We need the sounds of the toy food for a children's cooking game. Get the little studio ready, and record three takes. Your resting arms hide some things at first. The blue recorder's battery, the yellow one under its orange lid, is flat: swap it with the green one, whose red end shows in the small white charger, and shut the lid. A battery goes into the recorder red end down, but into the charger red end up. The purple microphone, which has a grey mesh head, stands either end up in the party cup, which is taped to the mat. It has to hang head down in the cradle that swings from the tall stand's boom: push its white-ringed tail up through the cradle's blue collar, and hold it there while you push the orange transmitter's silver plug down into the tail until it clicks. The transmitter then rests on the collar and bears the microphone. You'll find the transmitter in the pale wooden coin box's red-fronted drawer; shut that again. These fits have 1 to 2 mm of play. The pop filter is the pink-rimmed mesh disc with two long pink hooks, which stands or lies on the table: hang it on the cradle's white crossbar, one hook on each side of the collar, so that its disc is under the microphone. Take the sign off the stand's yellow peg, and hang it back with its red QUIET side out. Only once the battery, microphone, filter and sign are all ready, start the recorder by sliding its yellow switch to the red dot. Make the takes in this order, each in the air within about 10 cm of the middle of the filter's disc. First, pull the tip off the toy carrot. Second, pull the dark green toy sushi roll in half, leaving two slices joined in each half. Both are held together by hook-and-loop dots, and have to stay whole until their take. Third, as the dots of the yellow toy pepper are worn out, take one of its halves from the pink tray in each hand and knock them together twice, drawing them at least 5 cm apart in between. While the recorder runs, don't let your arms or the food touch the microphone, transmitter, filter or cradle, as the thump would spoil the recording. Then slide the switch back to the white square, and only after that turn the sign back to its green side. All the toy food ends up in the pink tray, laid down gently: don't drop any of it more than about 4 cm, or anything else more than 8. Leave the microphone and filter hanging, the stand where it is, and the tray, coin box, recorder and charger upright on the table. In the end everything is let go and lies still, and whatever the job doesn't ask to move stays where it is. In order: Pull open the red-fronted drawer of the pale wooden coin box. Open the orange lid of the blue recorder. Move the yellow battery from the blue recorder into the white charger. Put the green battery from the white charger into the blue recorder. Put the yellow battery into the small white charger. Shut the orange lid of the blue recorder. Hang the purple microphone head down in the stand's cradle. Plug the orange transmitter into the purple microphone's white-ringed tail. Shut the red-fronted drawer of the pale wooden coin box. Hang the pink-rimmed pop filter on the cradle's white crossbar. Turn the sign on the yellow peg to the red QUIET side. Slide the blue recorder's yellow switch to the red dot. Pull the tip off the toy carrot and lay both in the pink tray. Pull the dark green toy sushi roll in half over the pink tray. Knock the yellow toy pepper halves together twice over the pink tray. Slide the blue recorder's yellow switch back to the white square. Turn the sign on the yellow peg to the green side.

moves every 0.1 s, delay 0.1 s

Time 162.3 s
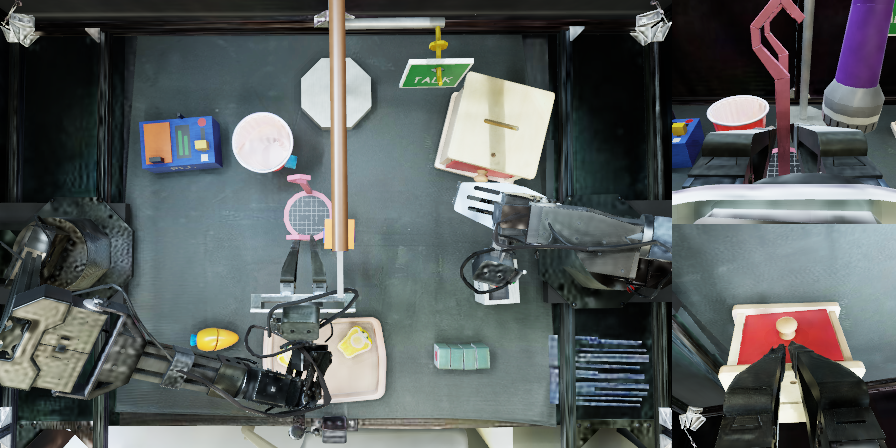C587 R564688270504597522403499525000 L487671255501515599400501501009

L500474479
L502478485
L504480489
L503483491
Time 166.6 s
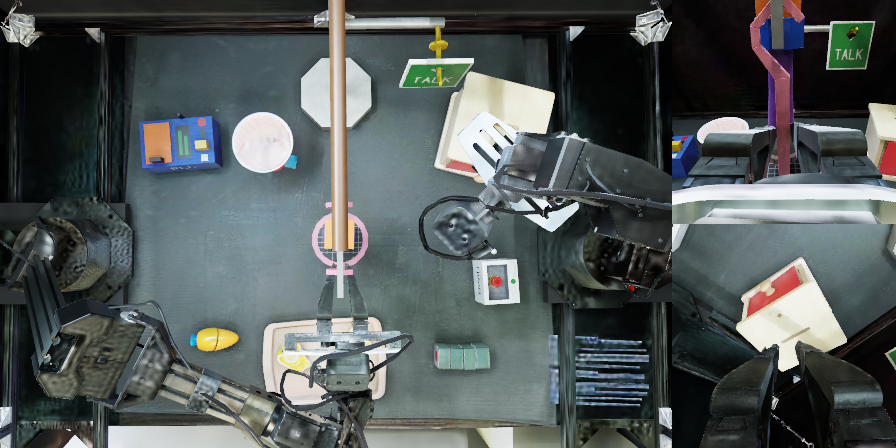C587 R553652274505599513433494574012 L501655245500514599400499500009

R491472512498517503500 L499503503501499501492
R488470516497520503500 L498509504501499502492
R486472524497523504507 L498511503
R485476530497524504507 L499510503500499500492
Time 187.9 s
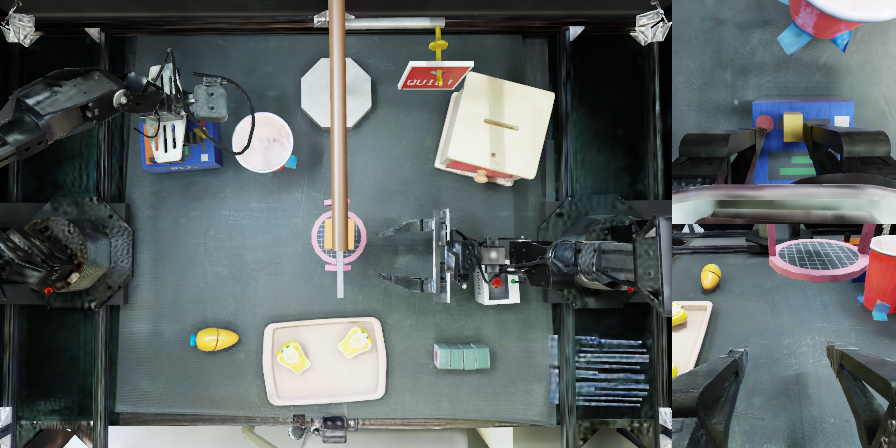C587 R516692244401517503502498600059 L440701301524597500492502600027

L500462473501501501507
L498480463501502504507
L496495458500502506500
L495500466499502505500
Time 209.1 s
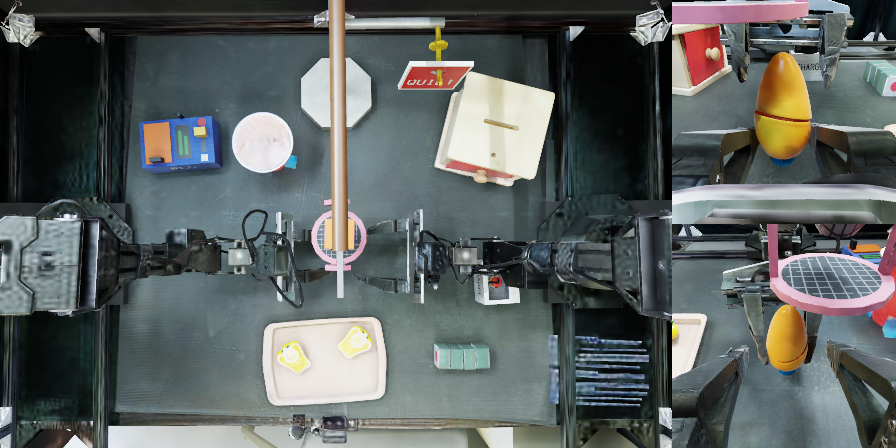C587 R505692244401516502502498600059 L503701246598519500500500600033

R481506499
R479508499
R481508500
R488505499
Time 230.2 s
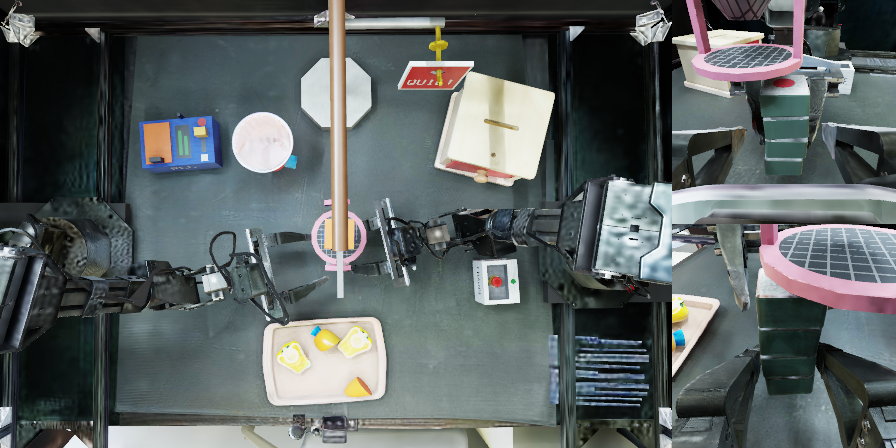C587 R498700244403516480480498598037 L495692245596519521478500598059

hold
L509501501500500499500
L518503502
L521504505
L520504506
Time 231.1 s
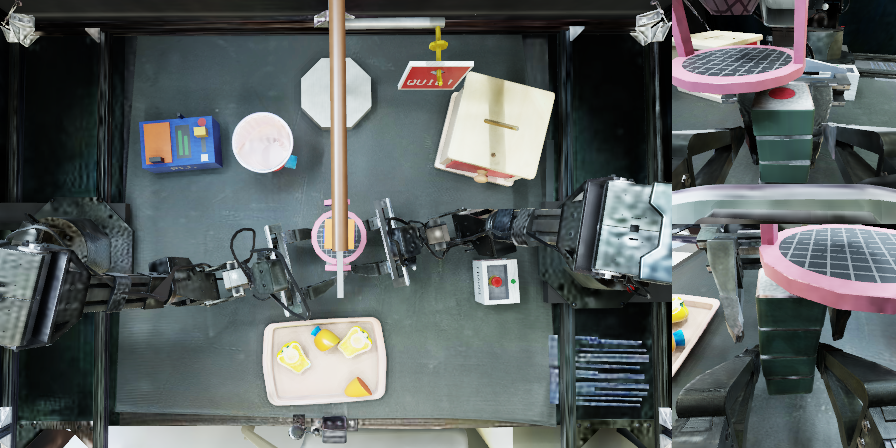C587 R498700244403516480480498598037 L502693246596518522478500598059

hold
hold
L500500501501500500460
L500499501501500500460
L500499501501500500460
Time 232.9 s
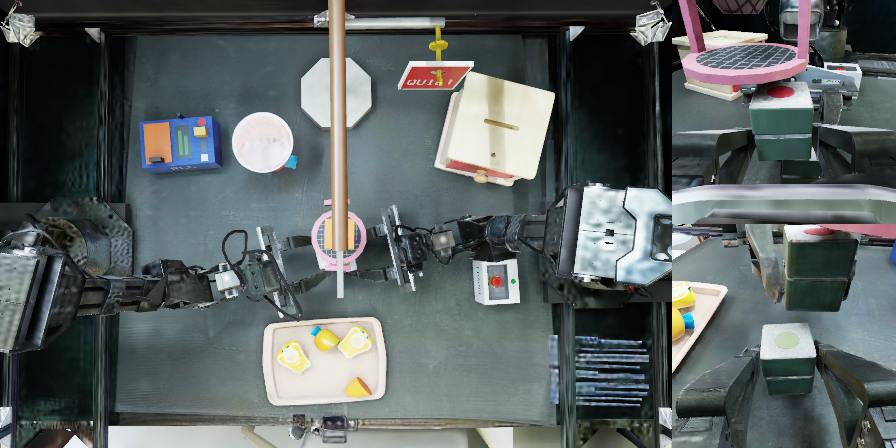C587 R502704240403517480479498598037 L498693245596518523476500597037

R513491486513502490490 L486505477496510514490
R512487480516501486490 L491505474495513517490
R513487477516501484490 L494503471495514517490
R513487475512501482490 L495504471497515517490
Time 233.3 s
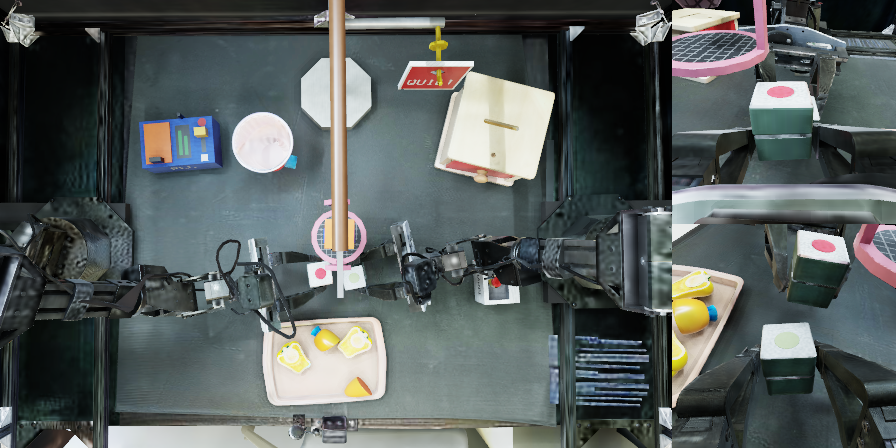C587 R505699234406529484479484596037 L495693237594532511487502599037

R512486474509501481490 L496503472498515517490
R514490474504499480490 L497503473500515517490
R516494474500498479490 L498502473500515517490
R515499476498498478490 L499501472501516517490
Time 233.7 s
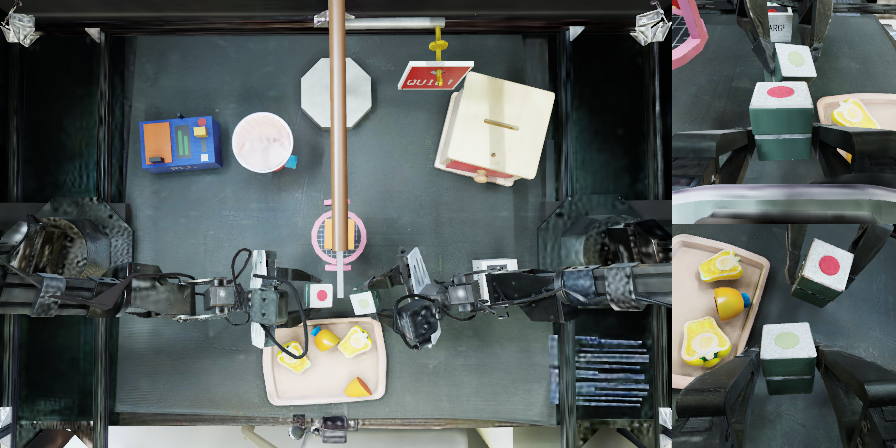C587 R510695224415550487473479594037 L493695228586551495504503600037

R512500474496497478490 L499500473502516516490
R510502474494496477490 L499502473504516516490
R509505475494495477490 L499504474505516517490
R505503484495497485490 L500504474506515517490
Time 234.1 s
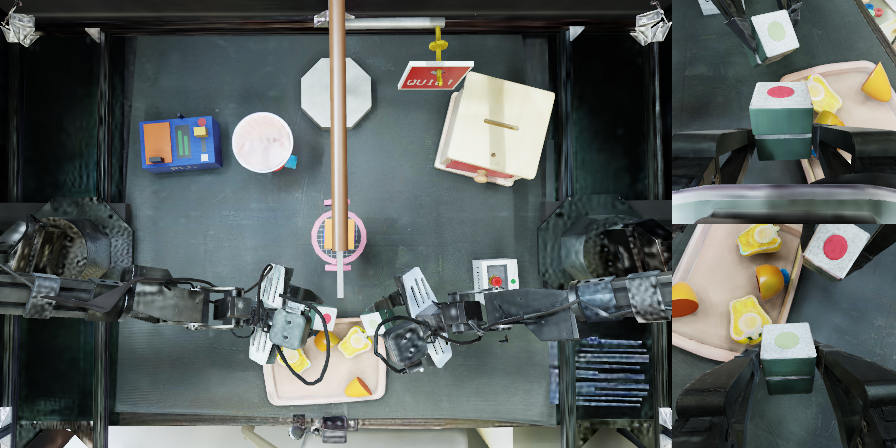C587 R515694215432570481465491593037 L493696219572567481523503597037

R502504492497499493490 L500505476507515517490
R499505498499500497490 L499505475509516516490
R499505500 L498503472508516516490
R499505499 L497503472509516516490
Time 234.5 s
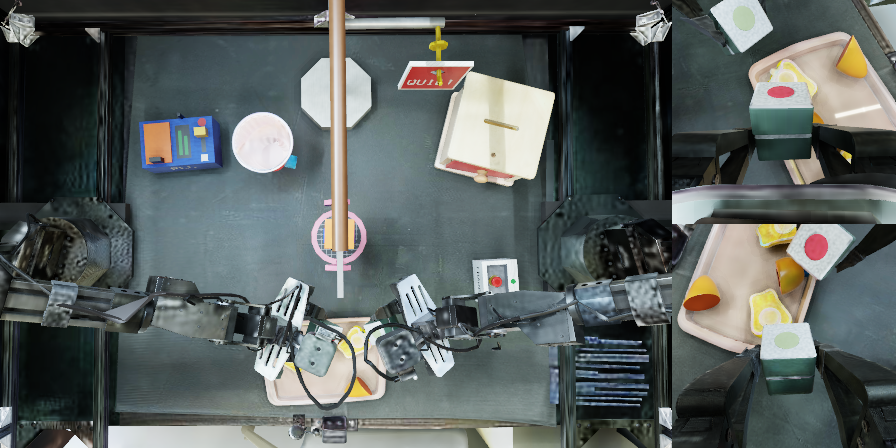C587 R516694212438575477462497593037 L494697212553581477538501592037

R498505500 L497502472509516515490
R499504501 L497502473510516515490
R500502500 L498501473510516514490
L497501473511516514490
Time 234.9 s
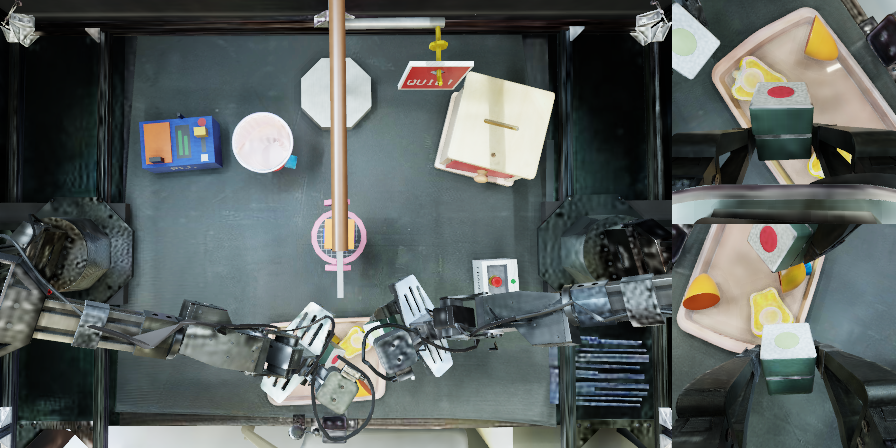C587 R516695212439576477462498593037 L494698204533592479554500584037

L497500473512516514490
L497500474512515514490
L496501475512514513490
L497499482509509509490
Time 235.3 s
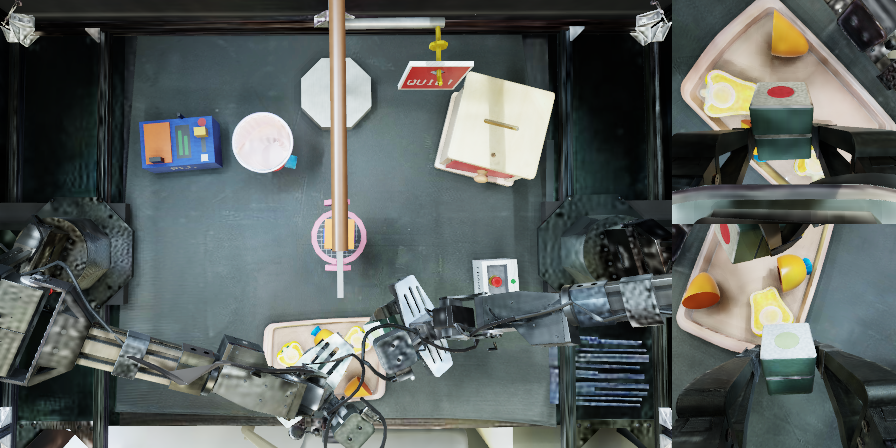C587 R516695212439576477462497592037 L494698197514598488568499573037

L497501485509508508490
L498503486510508509490
L497503487509507509490
L496503490507506507490
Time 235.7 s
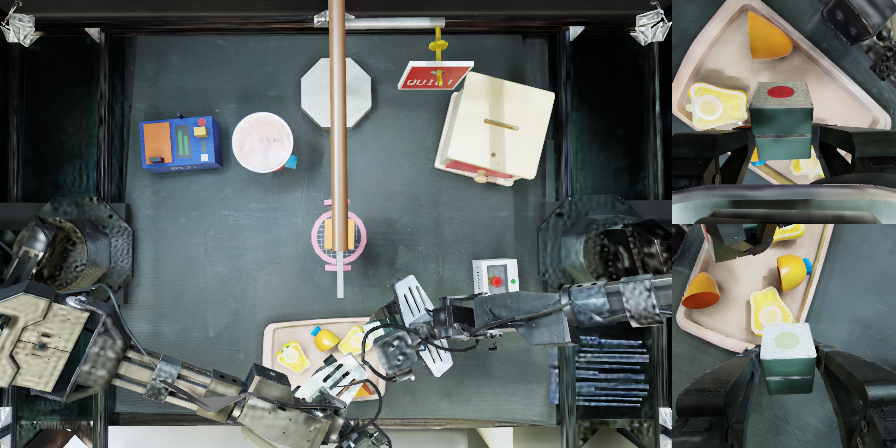C587 R516695212439576477462497592037 L493700194502600499574499567037

L497503493506504506490
L497504495505503505490
L497503495505503505490
L497503493505504505490
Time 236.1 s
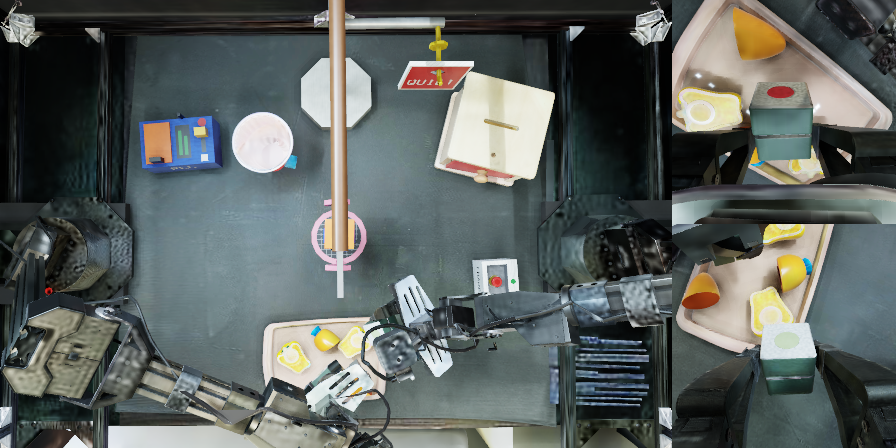C587 R516695212439576477462497592037 L493702193495600506577500564037

L497503494505504505490
L497500494503503503490
L497498494
L497497494
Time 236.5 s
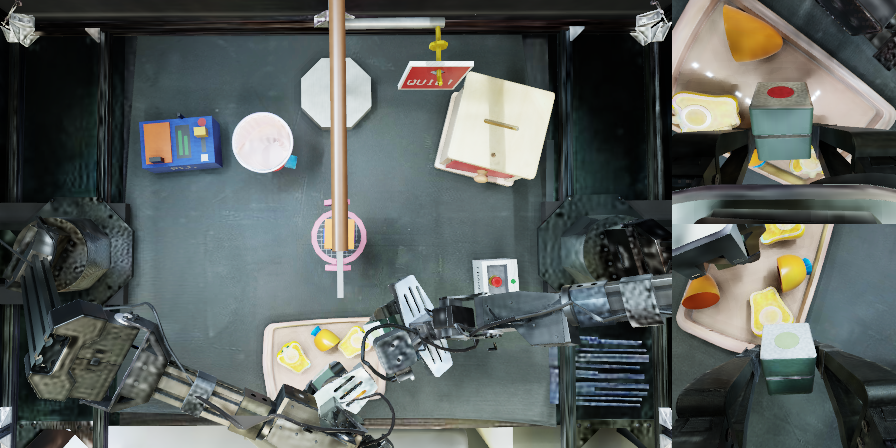C587 R516695212439576477462497592037 L493704193490599510578501562037

L496497494
L497497495
L498498497
L500498499
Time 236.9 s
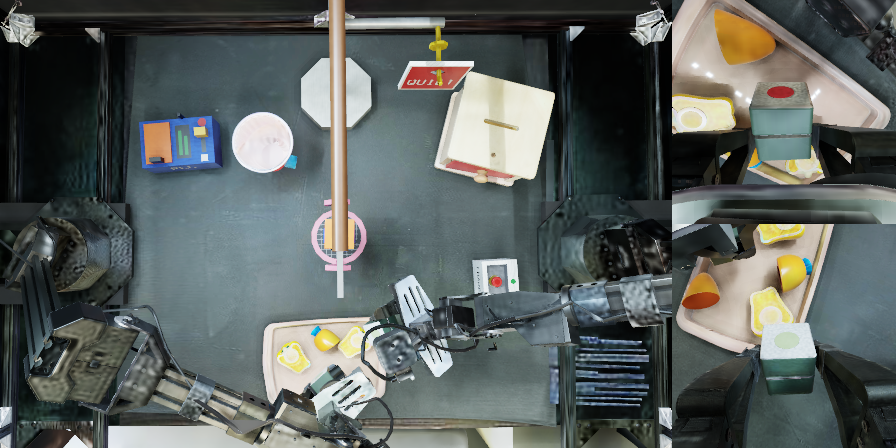C587 R516695212439576477462497592037 L492704192490599511579501561037

hold
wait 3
L498509500501500501490
L496519501
L496524501
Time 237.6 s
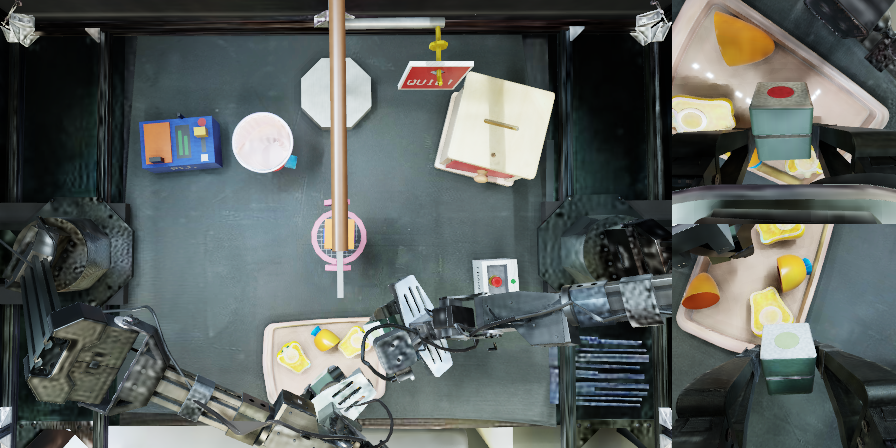C587 R516695212439576477462497592037 L493704191490599511579501561037

L495526502
L497521500
L499517499500499501490
L499512499
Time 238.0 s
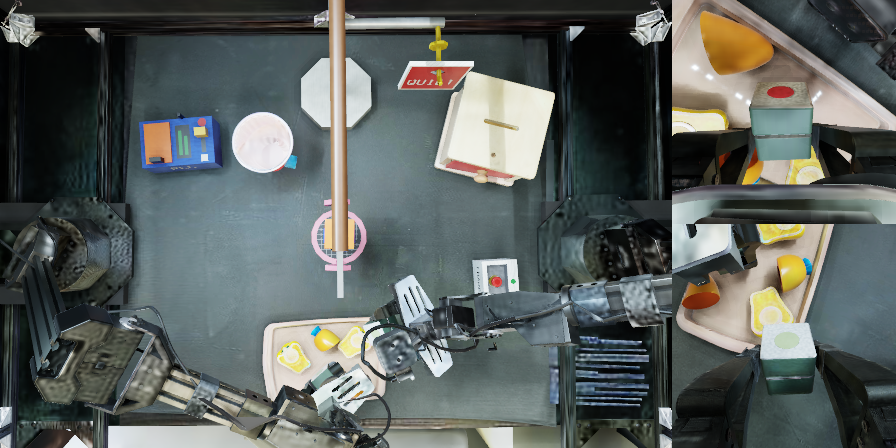C587 R516695212439576477462497592037 L492710191491599511579501561037

L499508500
L498506501
L497505501
L497505501501500501514
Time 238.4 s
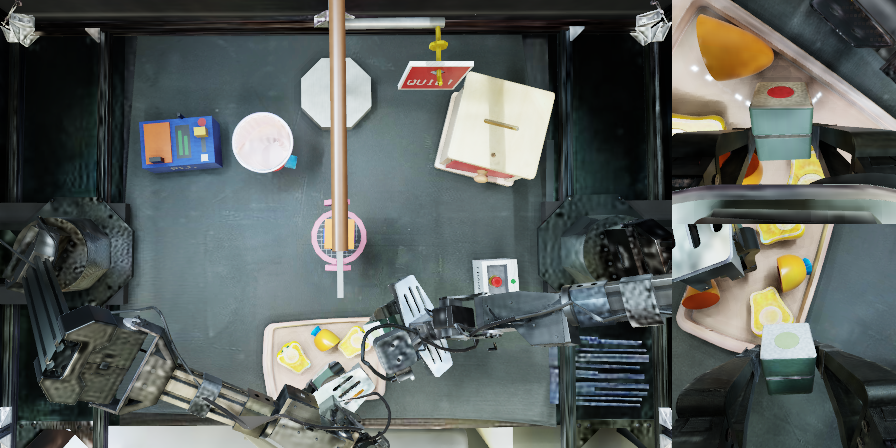C587 R516695212439576477462497592037 L493712191491599511579501561037

L497505501501500501511
L498504501501500501509
L498503501
L498502501
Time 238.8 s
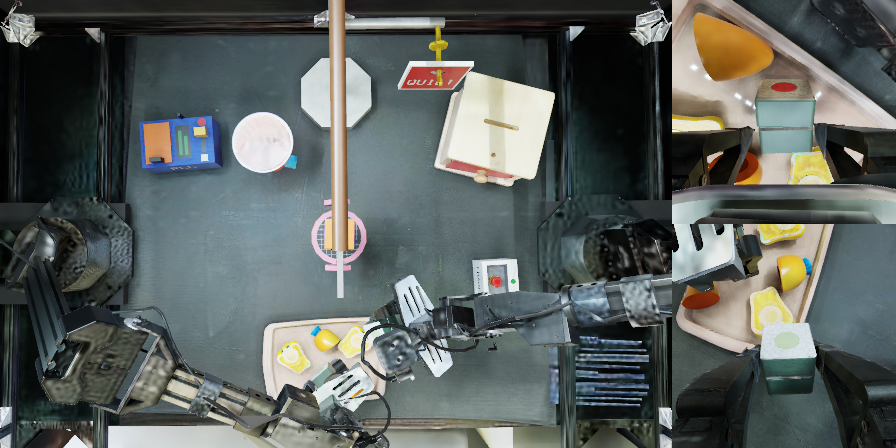C587 R516695212439576477462497592037 L493712191490599511579501561047

L498501500
L502480498499500498500
L506459495498500496500
L498449500496499495513
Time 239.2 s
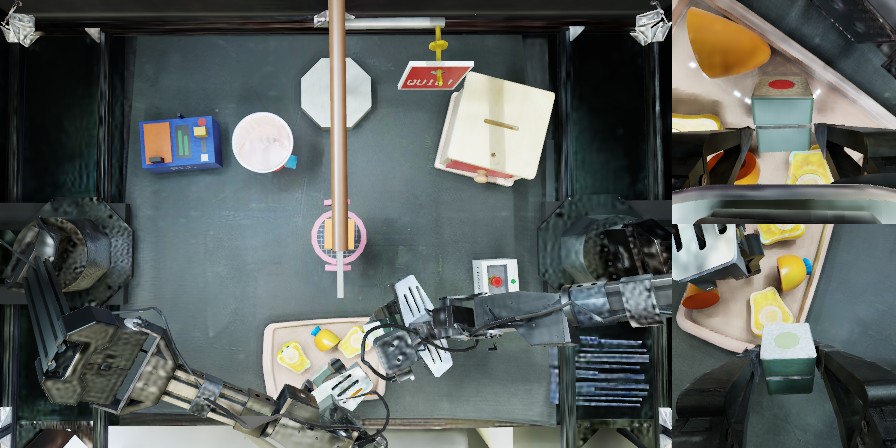C587 R516695212439576477462497592037 L492711191489599512579501561047

L489445506494499494513
L478463514494499494508
L475481518494499495500
L476492518495499496500
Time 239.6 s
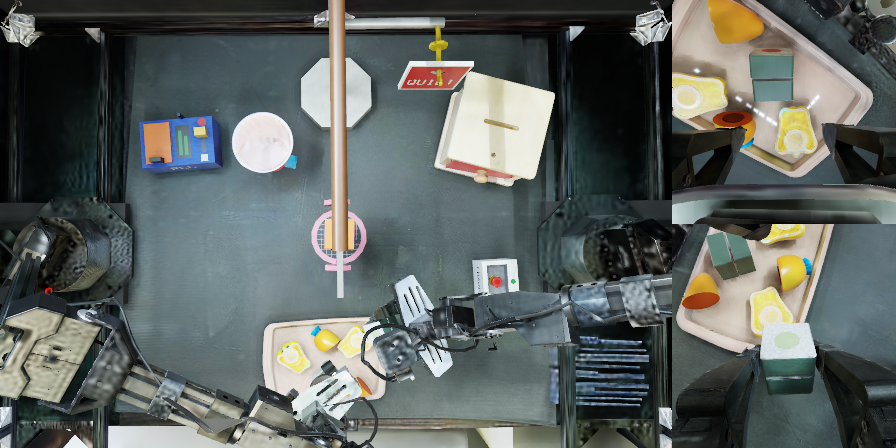C587 R516695212439576477462497592037 L486698193494600507579500562059

L482494516496499497500
L489500514497499497500
L494504510497499497500
L497507508498499498500
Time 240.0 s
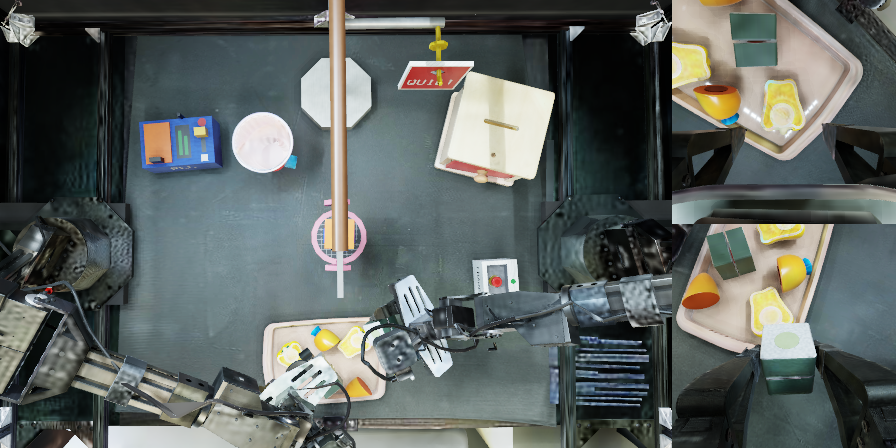C587 R516695212439576477462497592037 L479698197497600503579500562059

L499505507
L499504506
L500502506498499499500
L500501506
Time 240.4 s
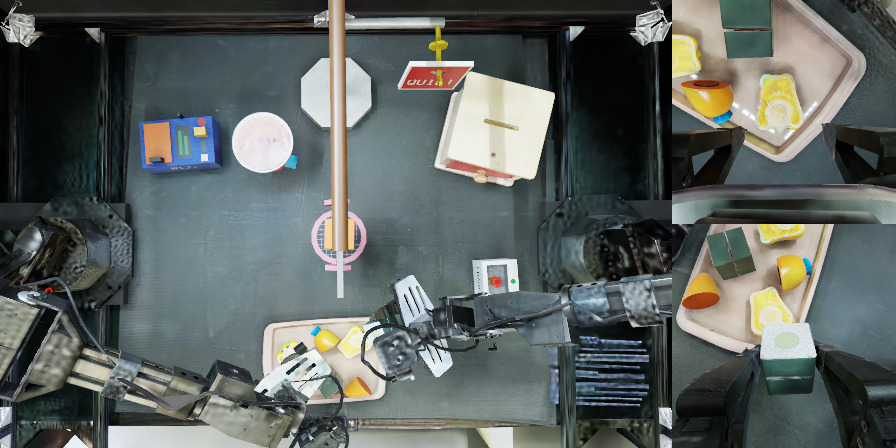C587 R516695212439576477462497592037 L478701198497600502578501562059

L501501506
L501501505
L502501505
L502499505
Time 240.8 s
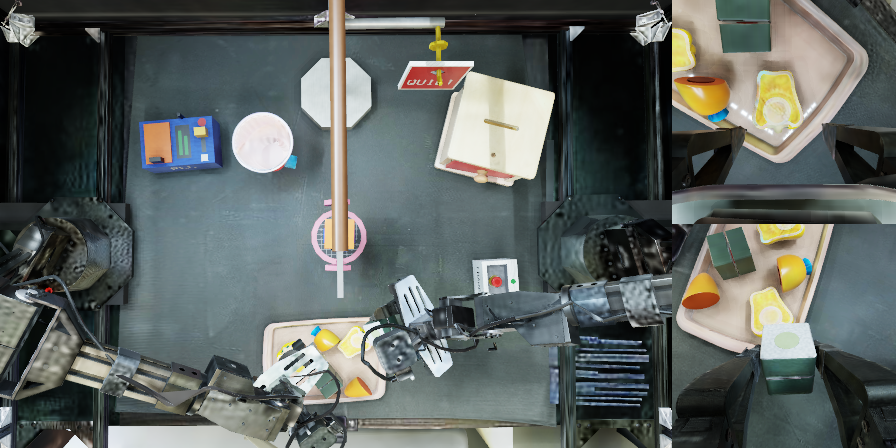C587 R516695212439576477462498592037 L477703199497600502578501562059

L502497504
L503496503
L503496503
L503496503
L503496503
L503498503
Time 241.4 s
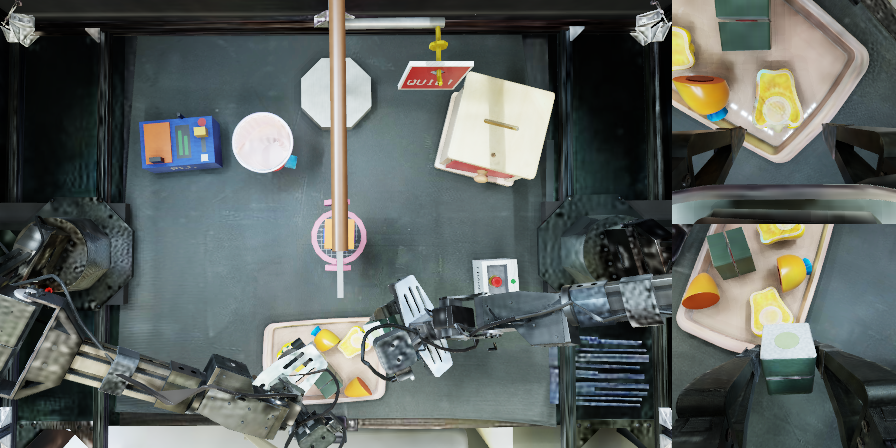C587 R516695212439576477462498592037 L477703199498600501578501562059

L502498502
hold
hold
hold
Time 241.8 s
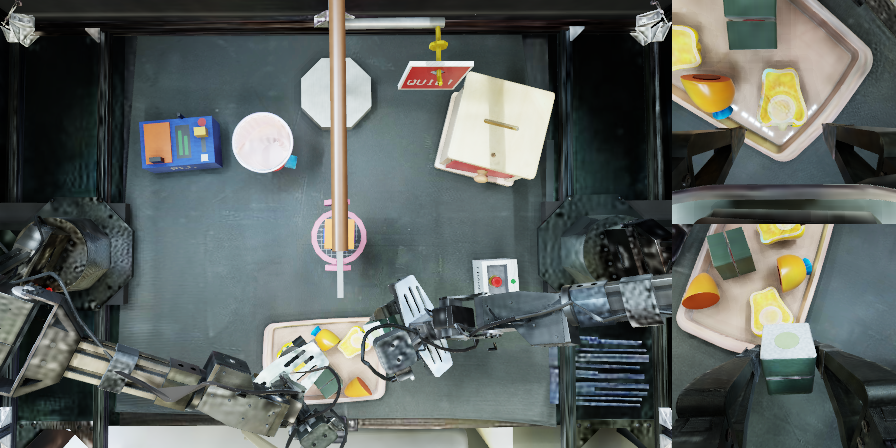C587 R516695212439576477462498592037 L477702200498600501578501563059

hold
L497510502
L495519504500502501500
L496523504
L498523502
L501521501
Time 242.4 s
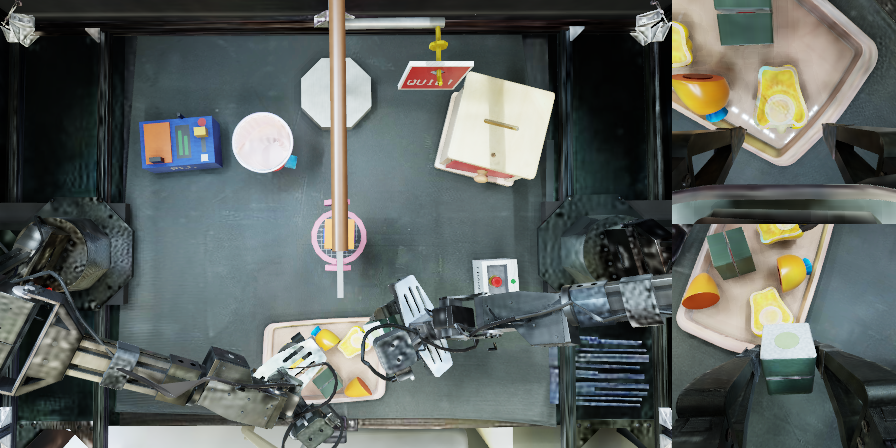C587 R516695212439576477462498592037 L476706201499600500579501561059

L502518499500500500500
L501513500
L500510501
L499508501
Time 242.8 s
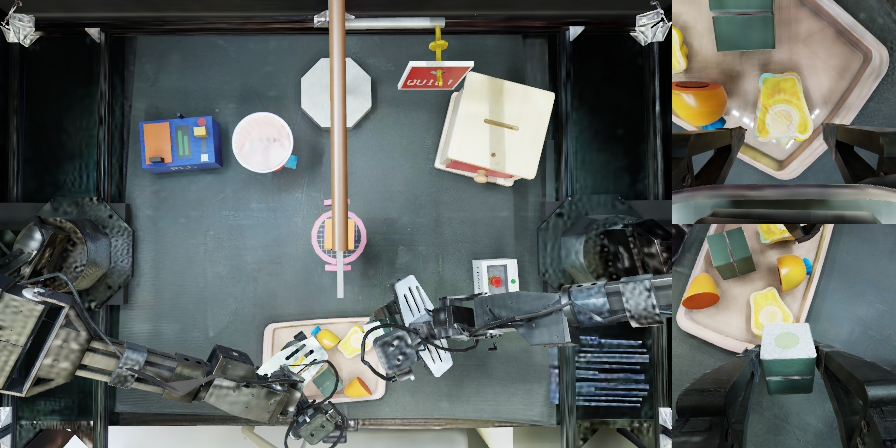C587 R516695212439576477462498592037 L477710200500600499579500561059

L499508501
L498507501
L499507501
L499505501501500501460
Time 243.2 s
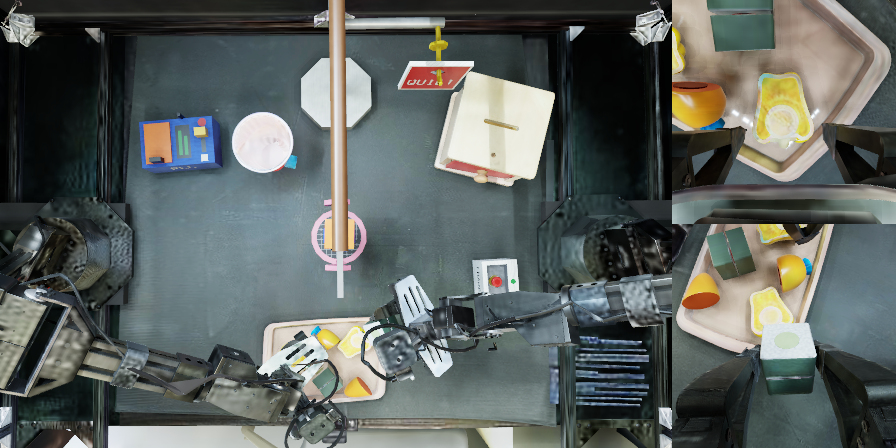C587 R516695212439576477462498592037 L477711200500600500579501561059

L499503500501500501460
L500501501501500500460
L500501500500500500460
L500501500500500501460
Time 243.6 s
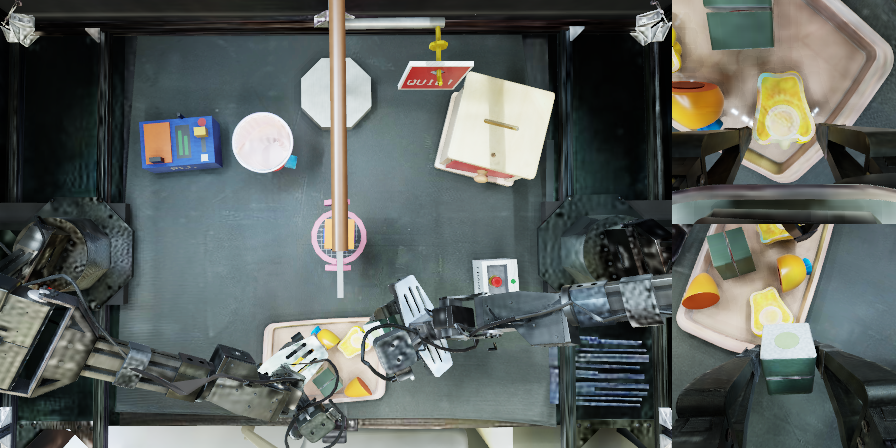C587 R516695212439576477462498592037 L477711201499600500579501561048

L502486499500500499490
L504471498499500497490
L508461496498500496490
L506463497494498489490
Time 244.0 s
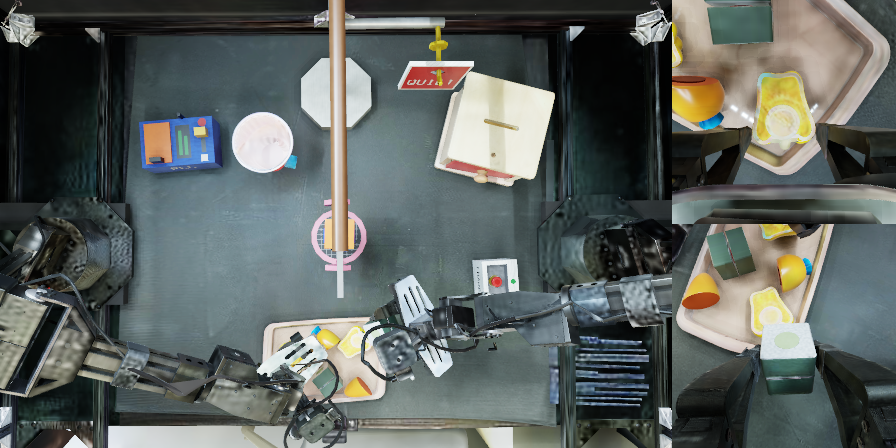C587 R516695212439576477462498592037 L477708201498600501579501561048

L502471498491496484490
L501476501489494481490
L501478502488494480490
L502481506488493480490
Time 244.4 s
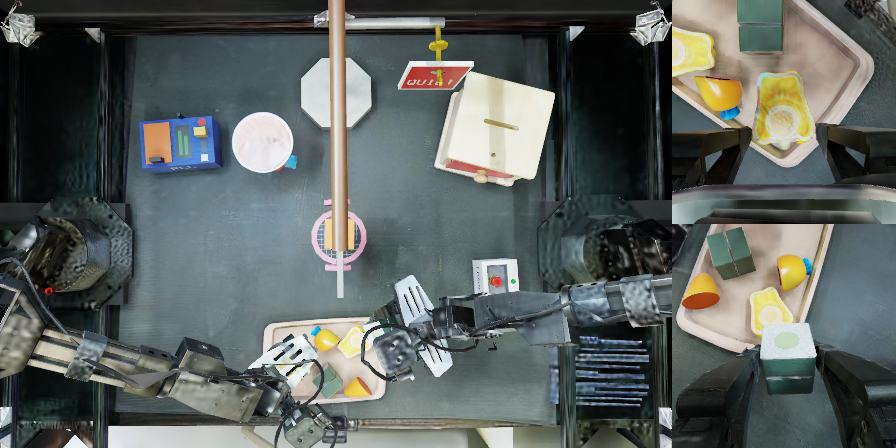C587 R516695212439576477462498592037 L477700201515599492576494565048

L502485510488491480490
L502489514488490481490
L502492518488490481490
L502494521488489481490
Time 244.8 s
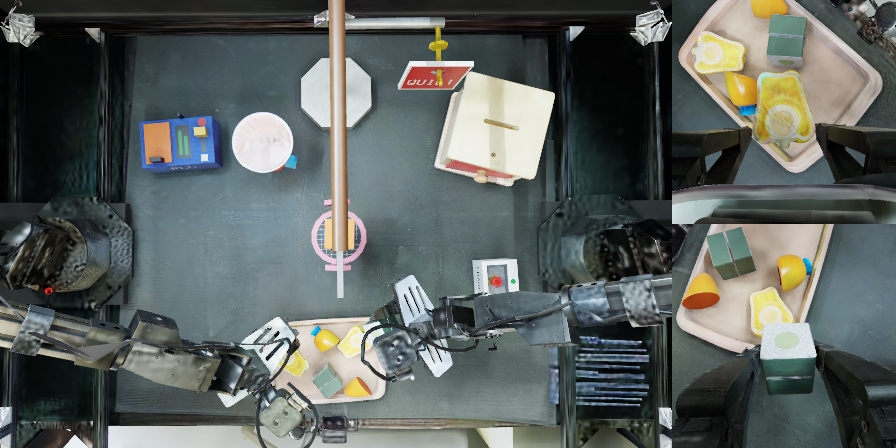C587 R516695212439576477462498592037 L478697204538591482567487573048

L501496523488488482490
L501497524489488482490
L502497524489488482490
R485501497502499495490 L502497522491490483490
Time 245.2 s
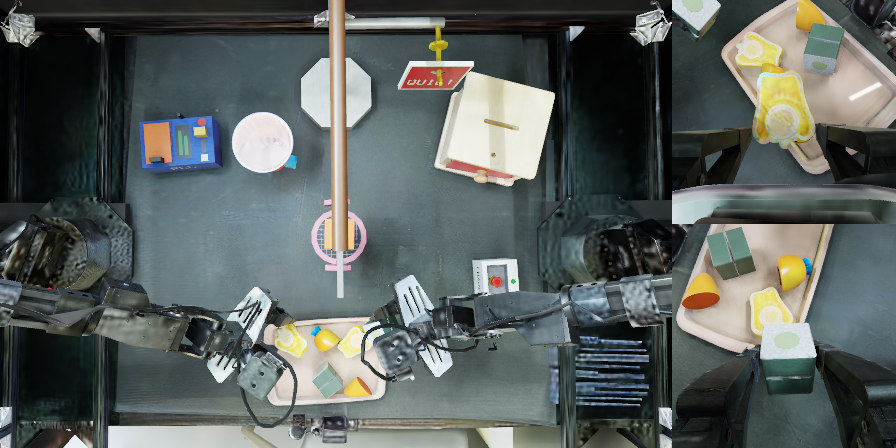C587 R516695212439576477462498592037 L478696212559578477552485584048

R472501492505497491490 L502498520492491485490
R466501491507495489490 L502498518493490488490
R464500492508494488490 L503501518493490488490
R462500491508495487490 L503503521493490488490
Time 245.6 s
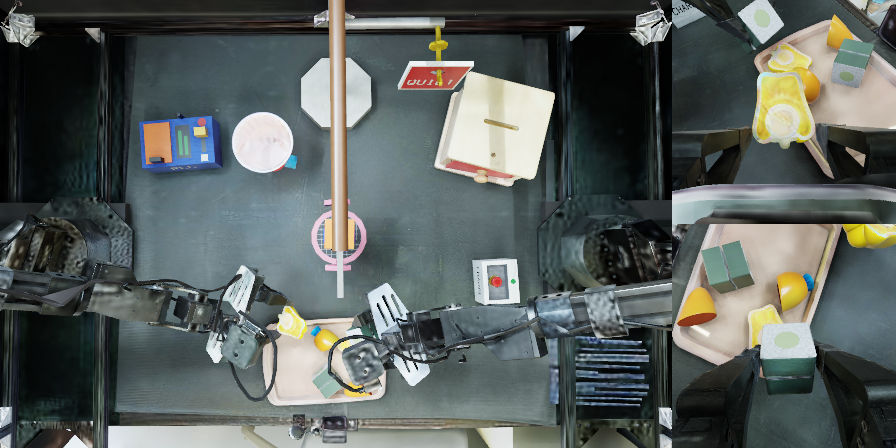C587 R507696209448583479459497591037 L479695219573564477540485590048

R467500493507496489490 L503504519494491490490
R467499492507496488490 L503505520494492490490
R464499491507496487490 L504503520494491488490
R469498491506496489490 L504502519495492489490
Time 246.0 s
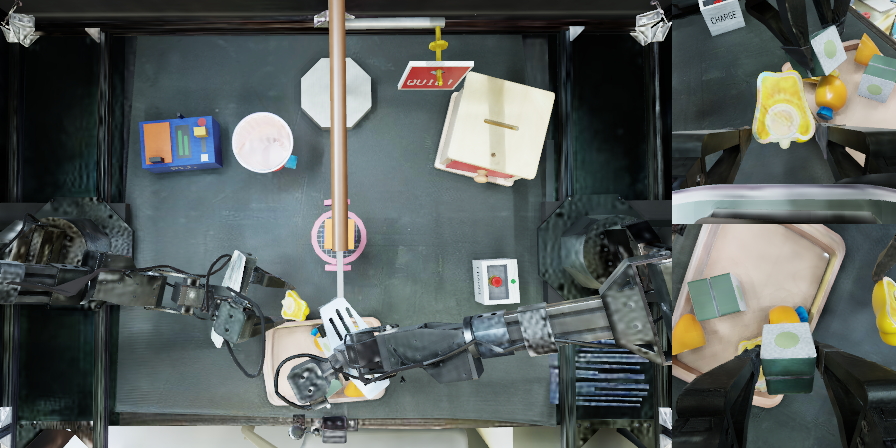C587 R495697207463592484454497589037 L480696226583552481529488595048

R468497491506496489490 L504501520495492488490
R466495490506496488490 L505502520494492488490
R469495490506496489490 L505501520494492489490
R478501491506495490490 L505502520495492489490
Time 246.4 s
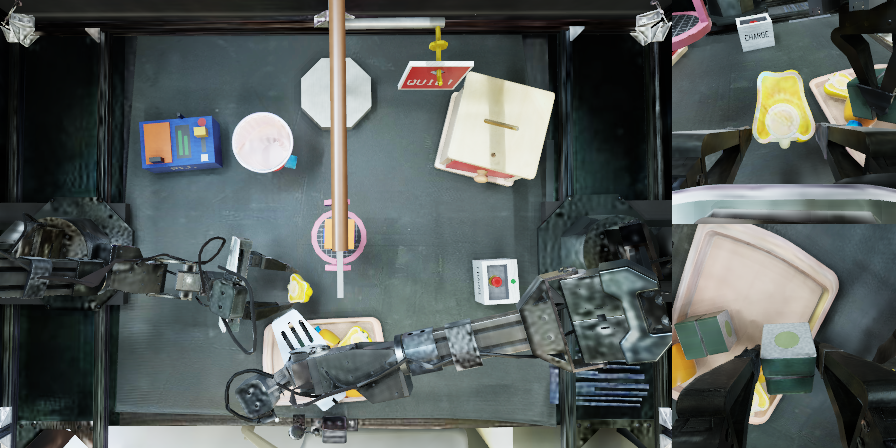C587 R483699204479597490450498587037 L482696232592538487517492598048

R486505492506495490490 L505502520495492488490
R491507493505495491490 L504502519496493489490
R495501494503496494490 L501501513497495493490
R498494495501497498490 L500501511498496494490
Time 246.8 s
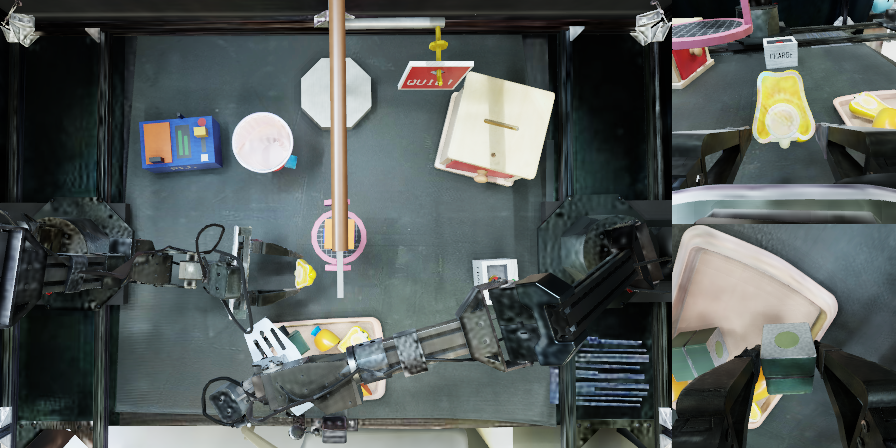C587 R478704203492600496447499585037 L485696238597525493508496600048

R499491496 L501501510498497494490
R499491496 L501501511498497494490
R499490496 L501501509498497495490
R500490496 L502500507499497495490
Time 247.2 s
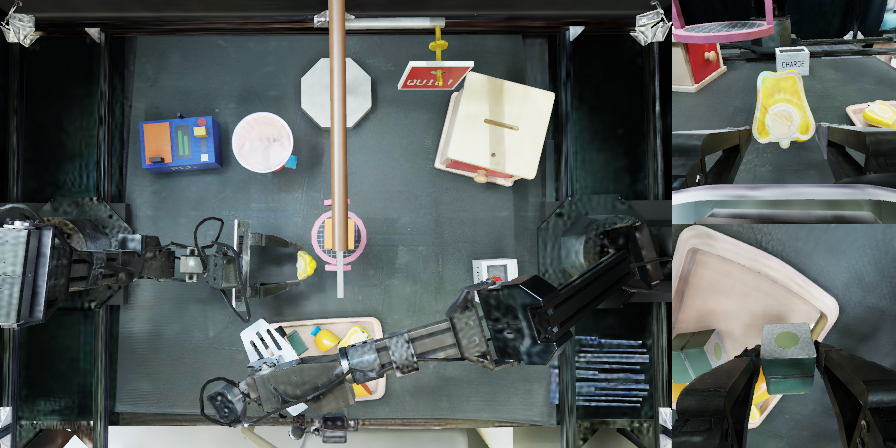C587 R477704203494600497446499584037 L485697242598519496504498600048

R500491496 L502498507499497495490
R500492497 L502498507499498495490
R499492498 L502499508498497495490
R498492500 L502499505499498497490
